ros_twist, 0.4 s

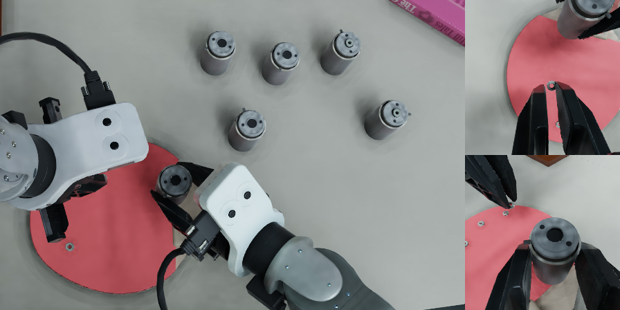R 287 -65 64, 63 66 -40, 72 -69 0, 32. L 295 2 72, 11 -47 -87, -97 -25 1, 7. Camera 147 -3 733, 24 -17 -96, -6 -98 16

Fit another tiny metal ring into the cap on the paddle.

right_twist: {linear: {x: -0.008, y: 0.033, z: -0.024}, angular: {x: 0.00, y: -0.01, z: 0.05}}
right_gripper: {position: 0.028}
left_twist: {linear: {x: -0.041, y: -0.022, z: 0.030}, angular: {x: 0.00, y: 0.00, z: 0.00}}
left_gripper: {position: 0.003}
